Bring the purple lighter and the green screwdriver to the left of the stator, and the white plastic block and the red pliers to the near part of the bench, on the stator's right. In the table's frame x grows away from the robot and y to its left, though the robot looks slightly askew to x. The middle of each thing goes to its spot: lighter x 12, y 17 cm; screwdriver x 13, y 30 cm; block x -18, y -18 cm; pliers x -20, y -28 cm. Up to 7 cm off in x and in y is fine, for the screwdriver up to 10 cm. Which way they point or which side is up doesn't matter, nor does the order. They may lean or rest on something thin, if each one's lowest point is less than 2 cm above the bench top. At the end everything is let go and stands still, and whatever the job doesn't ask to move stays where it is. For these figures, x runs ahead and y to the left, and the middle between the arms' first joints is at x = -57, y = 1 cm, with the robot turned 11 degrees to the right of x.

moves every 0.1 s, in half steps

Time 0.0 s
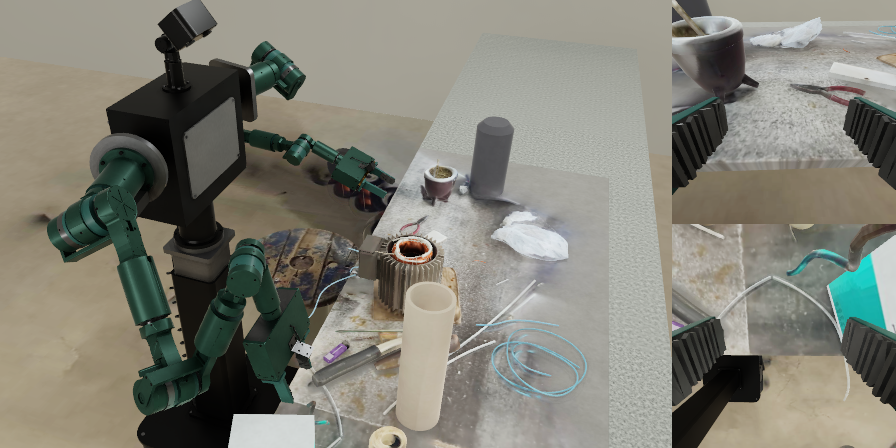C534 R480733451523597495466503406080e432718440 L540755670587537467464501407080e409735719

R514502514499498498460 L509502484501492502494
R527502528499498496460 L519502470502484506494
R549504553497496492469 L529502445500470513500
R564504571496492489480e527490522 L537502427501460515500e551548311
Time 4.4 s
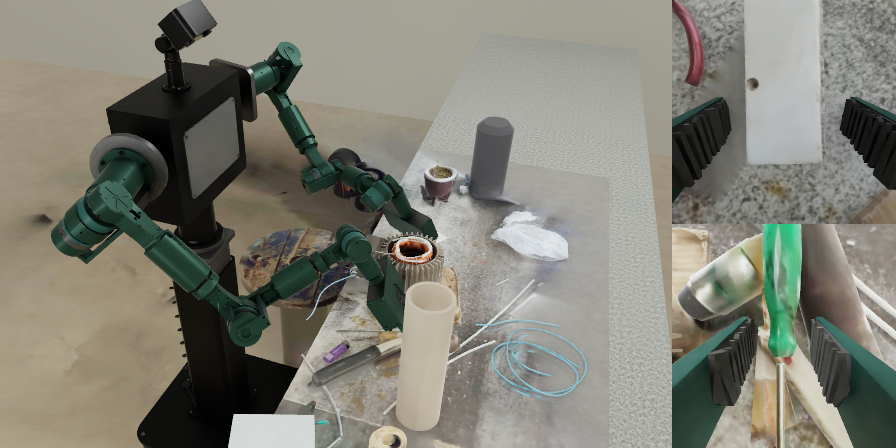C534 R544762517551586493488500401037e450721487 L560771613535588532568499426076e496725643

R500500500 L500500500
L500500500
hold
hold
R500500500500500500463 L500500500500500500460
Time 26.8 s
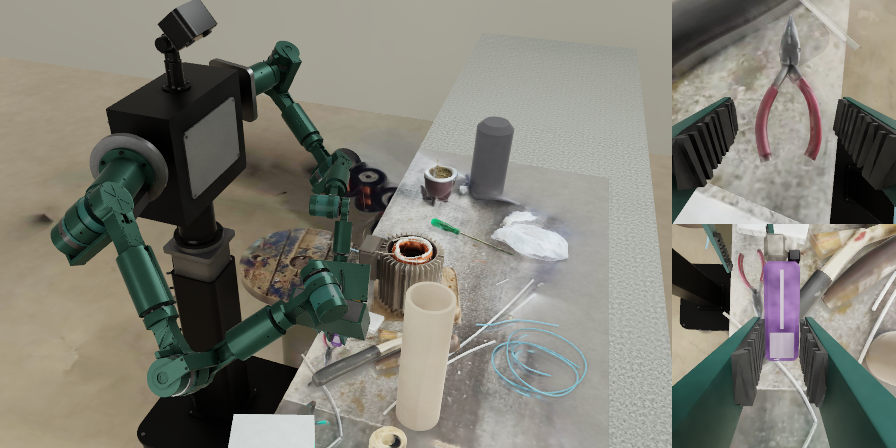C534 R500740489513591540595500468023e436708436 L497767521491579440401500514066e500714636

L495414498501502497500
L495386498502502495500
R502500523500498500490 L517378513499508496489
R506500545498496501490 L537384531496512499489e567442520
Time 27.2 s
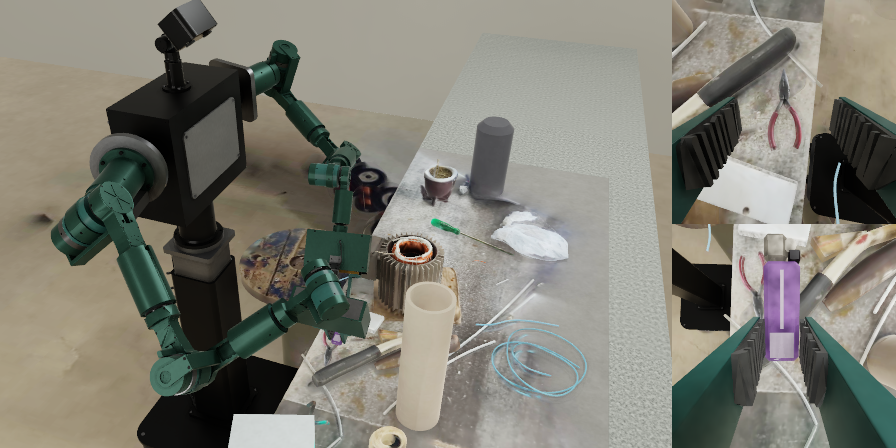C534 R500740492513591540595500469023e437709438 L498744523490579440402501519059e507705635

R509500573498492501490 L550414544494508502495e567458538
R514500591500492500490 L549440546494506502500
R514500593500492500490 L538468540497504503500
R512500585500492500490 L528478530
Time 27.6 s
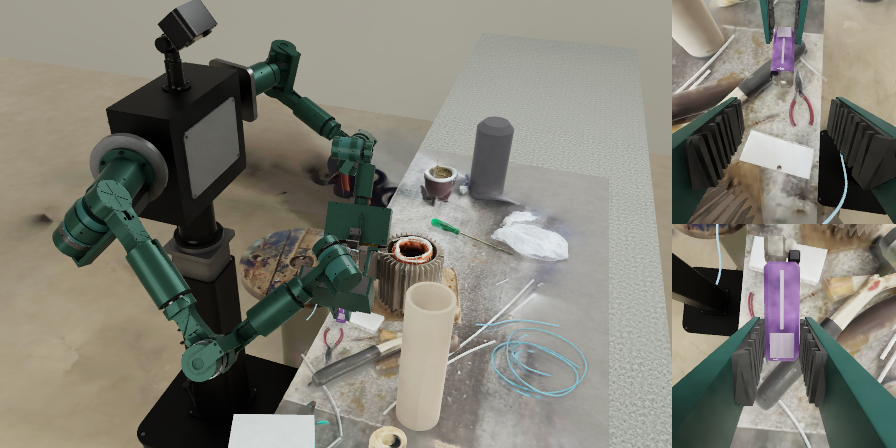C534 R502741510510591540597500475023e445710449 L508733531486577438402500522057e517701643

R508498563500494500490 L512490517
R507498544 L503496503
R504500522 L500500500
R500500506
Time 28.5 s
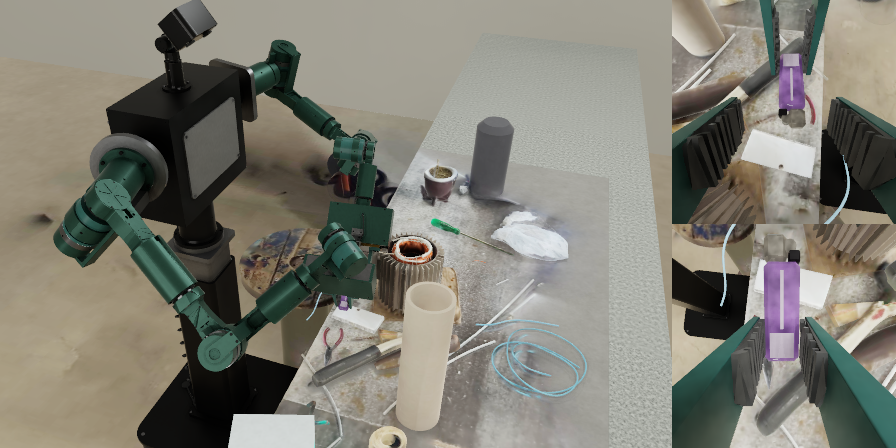C534 R503740518509591541597500477023e449710455 L507735530486577438402500522057e517701643

L489530476
L491522482
L493514488
L497506492498502501460
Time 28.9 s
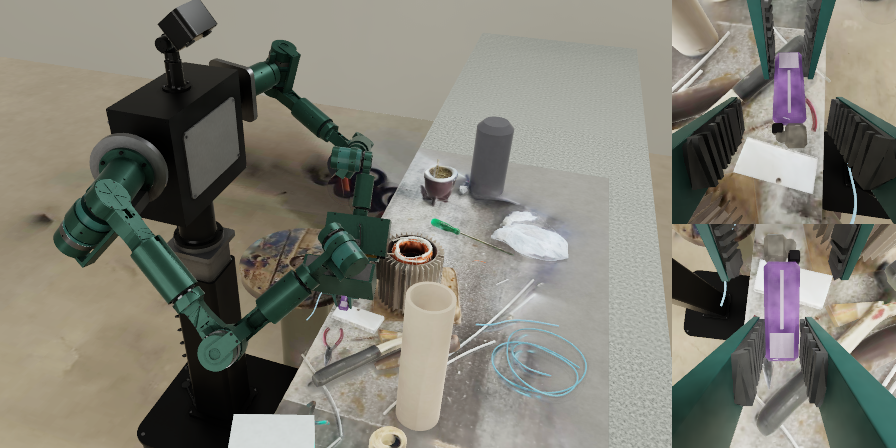C534 R503740518509591541597500477023e449710455 L506739527486577438403501523052e514702640

L499504496498502501460
L499502498500500500460
L499500498500500500464e507490502
L500500500500500500476e507490502
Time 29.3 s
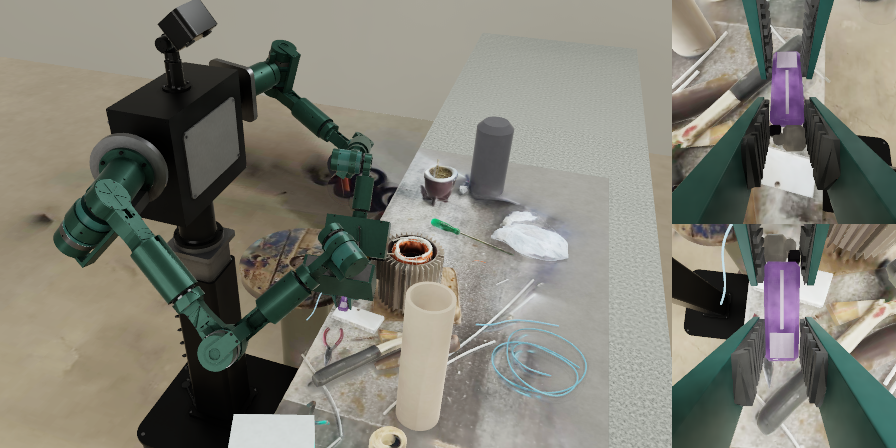C534 R503741517509591540597501476023e449710455 L506740526485577438403500523023e515702640

L500500500500500500478
L500500500500500500478
L500500500500500500478
R500498500500498500528
R500498500500498500528
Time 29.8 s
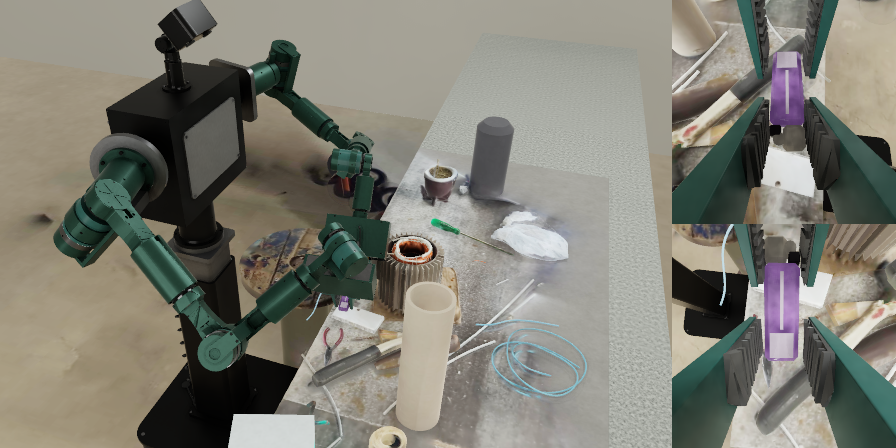C534 R503740517509591540597500477028e449710455 L506740526485577438403500523023e515702640

R499494498500500500522
R499490496500500500511
R497474486 L497492520
R496460478 L495484540
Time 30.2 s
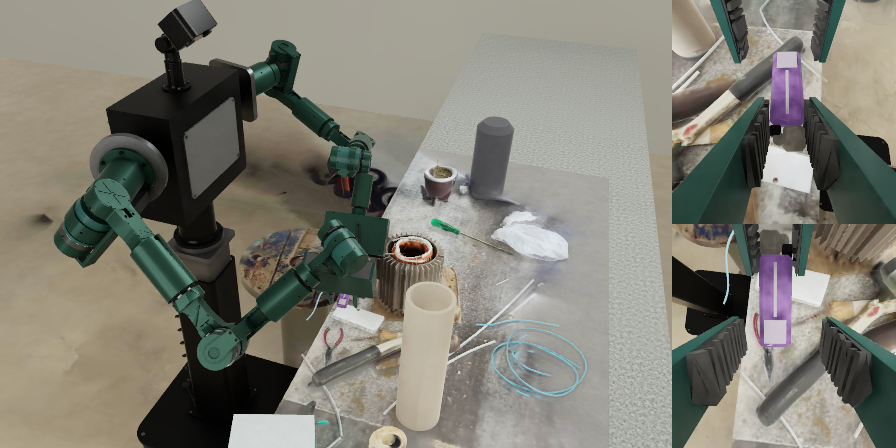C534 R503737516509591540597501477050e449708454 L505738529485576437403500523023e517702643

R493446456 L504470571500494500490
R488440438 L508456593497490499490
R489454428 L519446606497488497490
R489468428 L526442612497486499490
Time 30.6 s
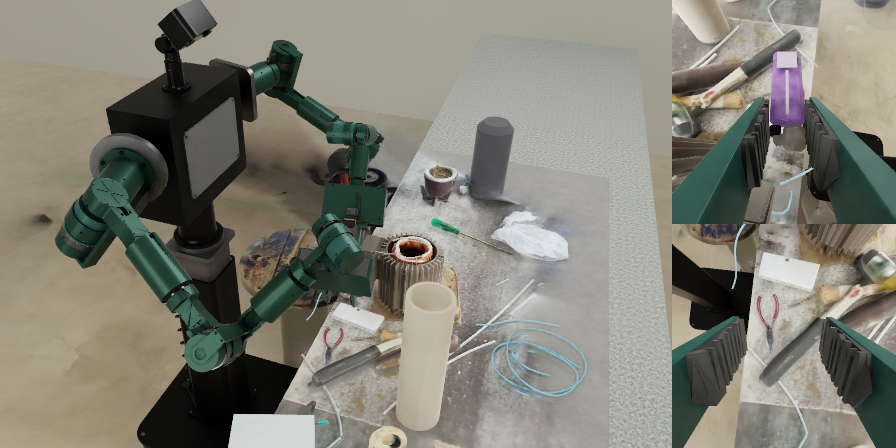C534 R501726503509591541597500477050e448702447 L506728549490575435401501516023e524705658

R490482442 L540448615497482499490
R493492458 L549456618497480499490
R497498480 L565472615496480499490
R500500494 L578486610496478499490
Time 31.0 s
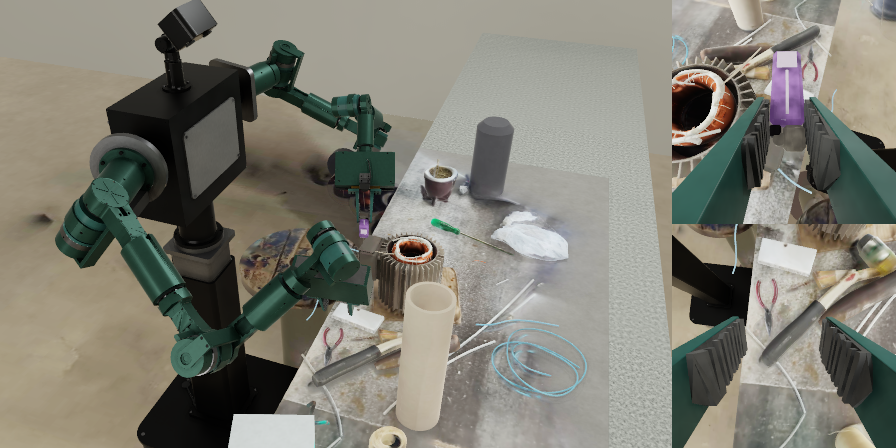C534 R500725496510591540597500476050e446700442 L518719572500573432400502502023e530707677

L588504602496476499490e498530601
L596514595496474499490e486534597
L601528585498474501490
L604536577497474499490
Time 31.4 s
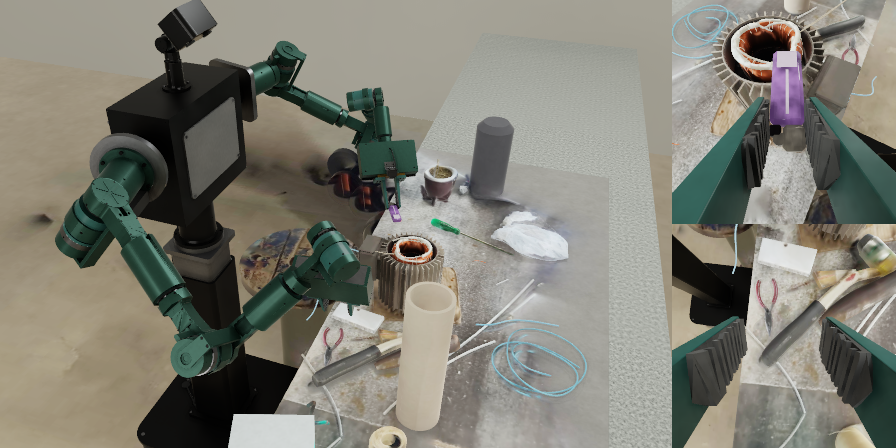C534 R500725495510591540597500477050e446700442 L538723592513571431401502483023e528713698

L607550568496474499490
L607560559496476501490
L603570550498476501490
L602576542498476501490
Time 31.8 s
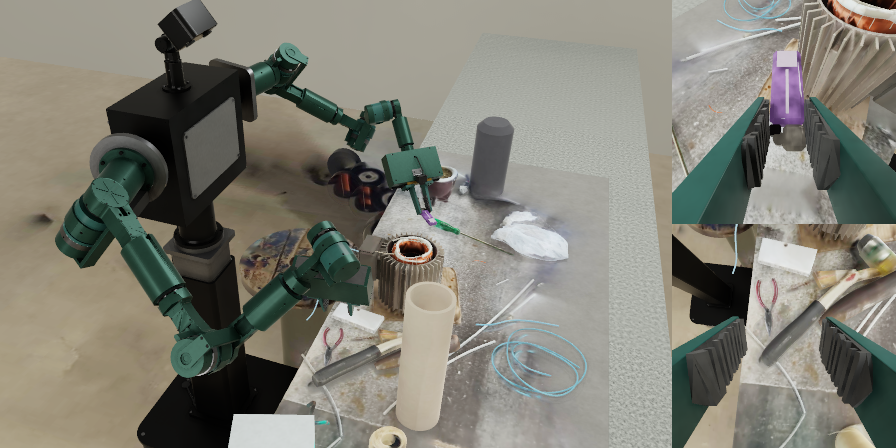C534 R500725495510591540597500477050e446700442 L561736603526569433406501466023e522718711

L597584533498478501490e468534516
L593590528498480501490e471534502
L581592519498482501490
L574592516500484500490
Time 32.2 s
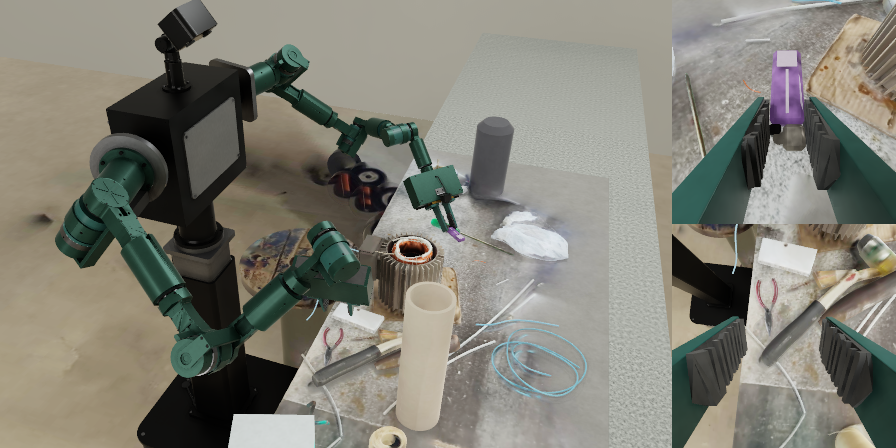C534 R500725495510591540597500477050e446700442 L581755609535569436412501452023e516724713

L553580511500488500490
L536568506498492501490
L520552501
L509540501
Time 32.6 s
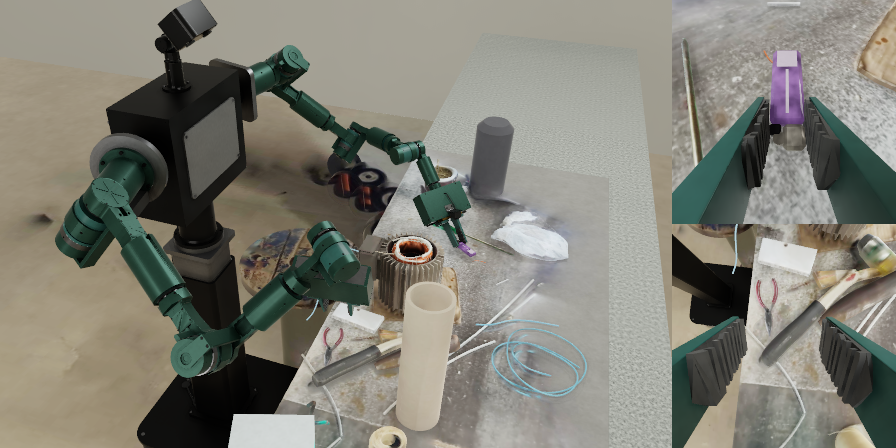C534 R500725495510591540597500477050e446700442 L588768611539568438415501448023e514727711

L502520499500498500517
L500508500500498500517
L498502501501500502513
hold
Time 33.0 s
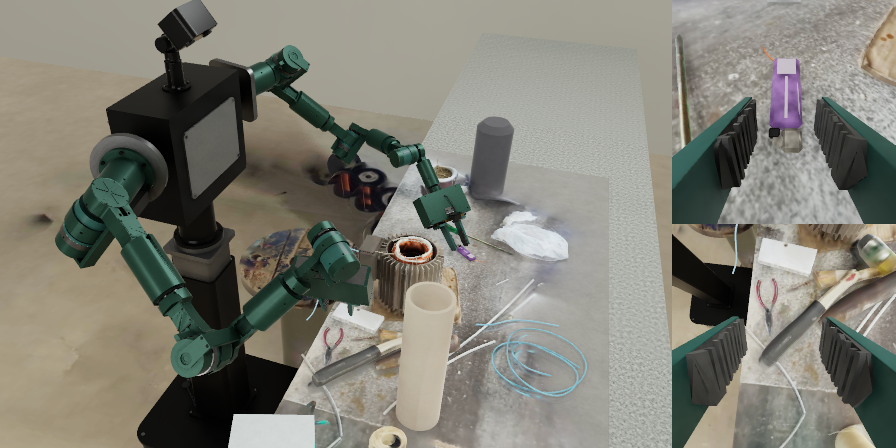C534 R500725495510591540597500477050e446700442 L588769611539568438415500447039e513727710

hold
hold
hold
L500482500
L498464501
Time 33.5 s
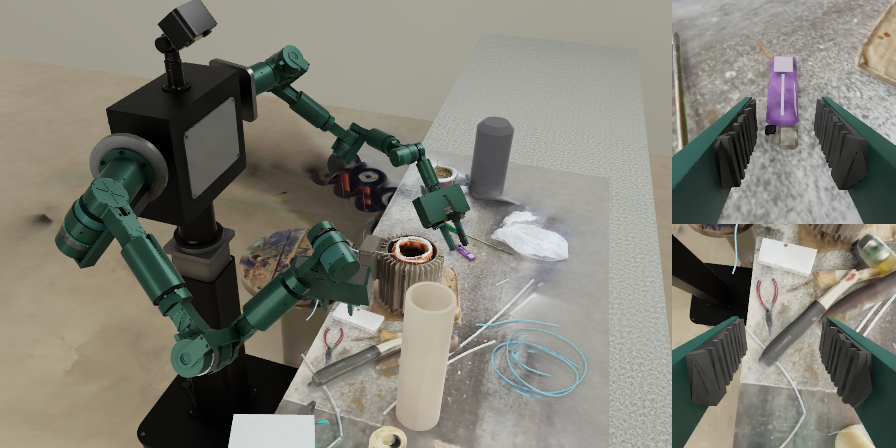C534 R500725495510591540597500477050e446700442 L587768611538569438415500447039e514727711

L493440509
L492420518
L491426522
L487438524
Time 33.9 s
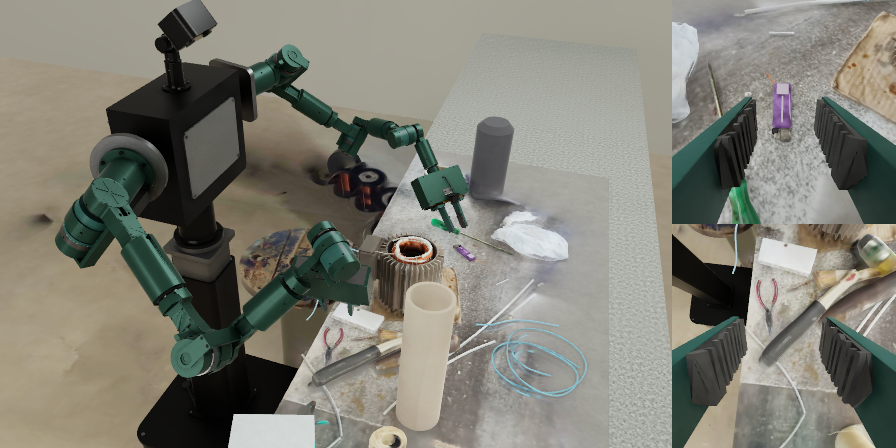C534 R500725495510591540597500477050e446700442 L585753614538569438415500447039e517723714

L489456521
L492468518
L495484510
L499496503
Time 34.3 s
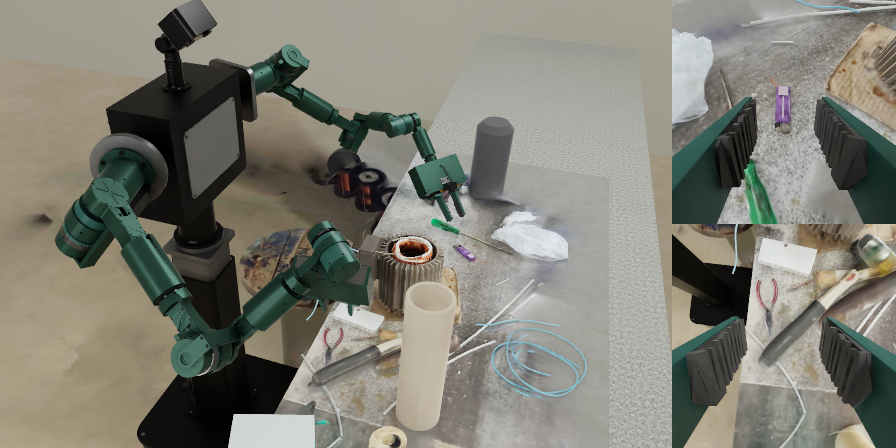C534 R500725495510591540597500477050e446700442 L584748617538569438415500447039e517721717

hold
hold
hold
hold
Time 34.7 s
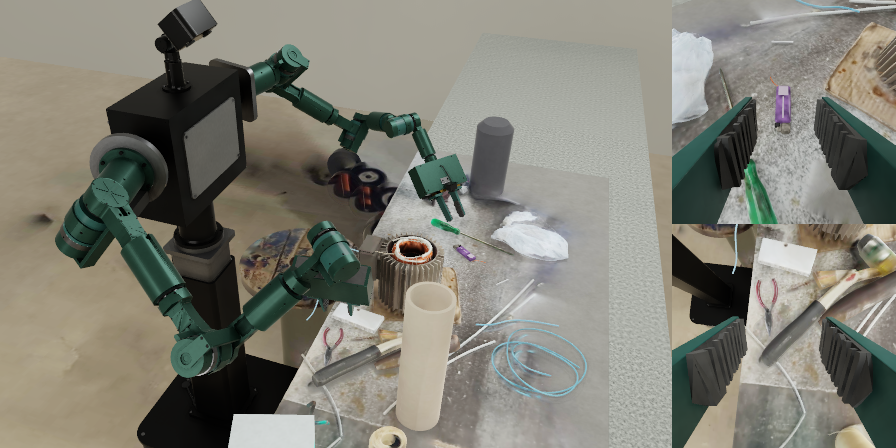C534 R500725495510591540597500477050e446700442 L584748617538569438415500447039e517721717

hold
hold
hold
hold
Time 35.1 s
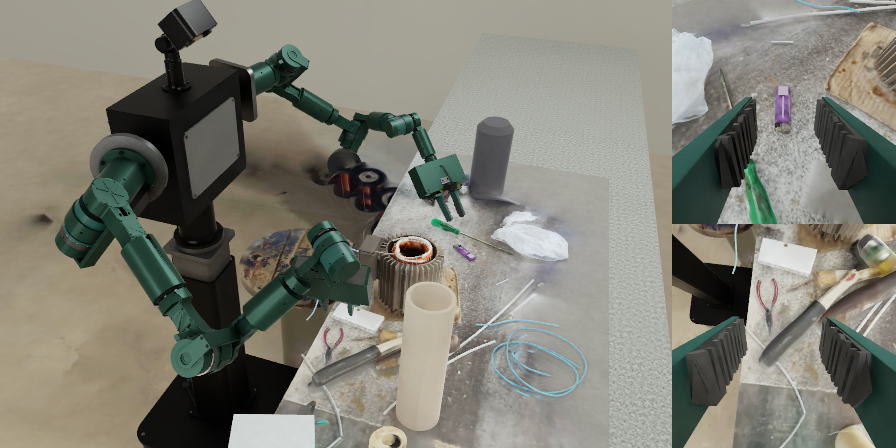C534 R500725495510591540597500477050e446700442 L584748617538569438415500447039e517721717

hold
hold
hold
hold
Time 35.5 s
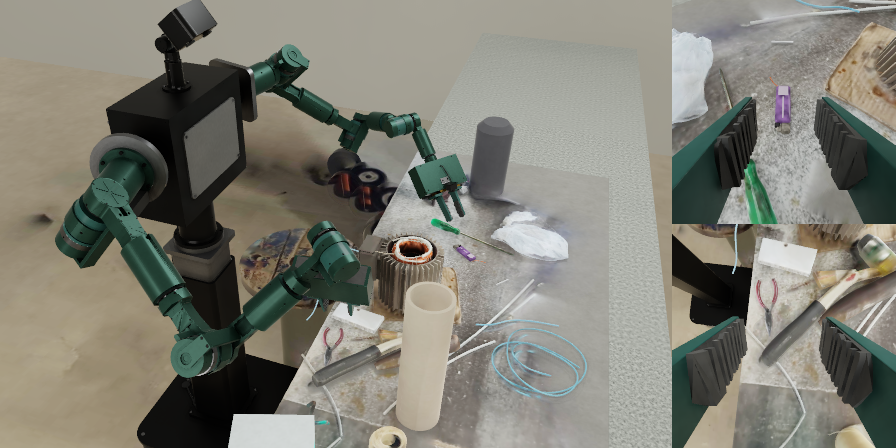C534 R500725495510591540597500477050e446700442 L584748617538569438415500447039e517721717

done
